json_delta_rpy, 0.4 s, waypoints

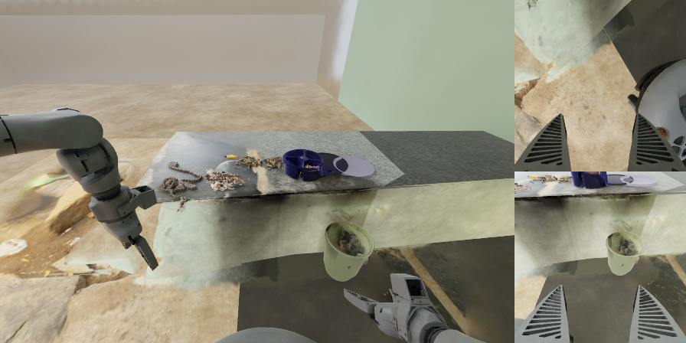R 352 -298 11, 71 1 -71, 1 -100 0, 119. L 420 374 91, 1 0 -100, -52 -85 -1, 119. Base. Camera 40 24 637, 84 0 -55, 0 -100 0

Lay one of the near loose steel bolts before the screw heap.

{"right": {"position": {"x": 0.0, "y": -0.1, "z": -0.2}, "rotation": {"roll": -0.1, "pitch": 0.0, "yaw": 0.0}}, "left": {"position": {"x": 0.1, "y": 0.1, "z": 0.1}}, "base": {"forward": 19.8, "left": -0.7, "turn_left": -0.6}}
